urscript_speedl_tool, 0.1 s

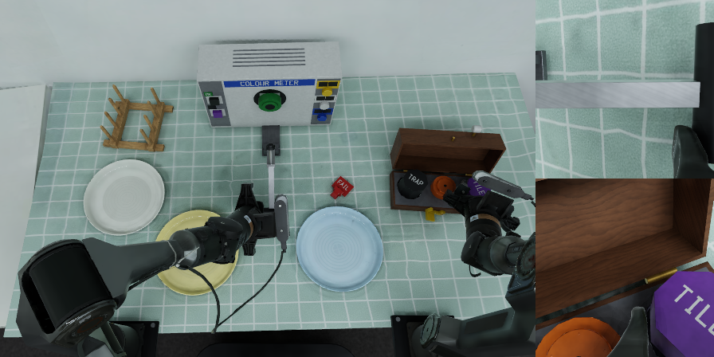R 435 802 295, 37 58 72, 89 0 -46, 61. L -39 818 259, 23 84 49, 1 50 -87, 18. Camera 858, -2 92 38, 100 2 0

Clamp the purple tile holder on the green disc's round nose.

speedl(in_tool([-0.003, 0.005, 0.020, -0.03, 0.01, 0.02]), a=5) # right
rq_move(96) # right
speedl(in_tool([0.000, 0.000, 0.000, 0.00, 0.00, 0.00]), a=5) # left
rq_move(255) # left
